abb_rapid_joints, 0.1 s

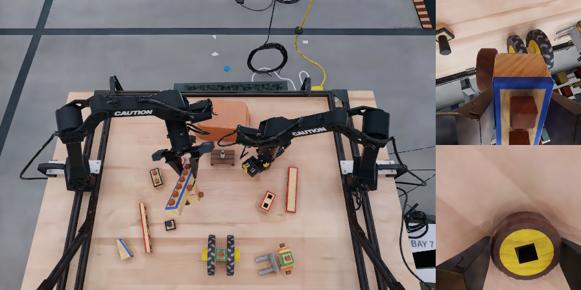R joints -15 108 63 -45 0 34, 79 -153 19, 0 0 -100, 66 -75 0, 51. L joints 20 110 85 -70 54 -60, -18 93 170, -78 -21 -58, 3 -95 31, 31. Camera -298 -4 1021, 41 1 -91, 0 -100 -1
T_ROB_R: MoveAbsJ [-15.0,108.4,63.0,-44.6,-0.2,34.2], vmax, fine, tool0;
T_ROB_R: g_MoveTo 51.4;
T_ROB_L: MoveAbsJ [19.9,110.5,84.6,-70.3,54.0,-60.1], vmax, fine, tool0;
T_ROB_L: g_MoveTo 31.5;

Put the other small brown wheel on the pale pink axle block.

T_ROB_R: MoveAbsJ [-15.0,107.5,63.9,-46.3,-0.2,34.2], vmax, fine, tool0;
T_ROB_R: g_MoveTo 10.1;
T_ROB_L: g_MoveTo 0.0;
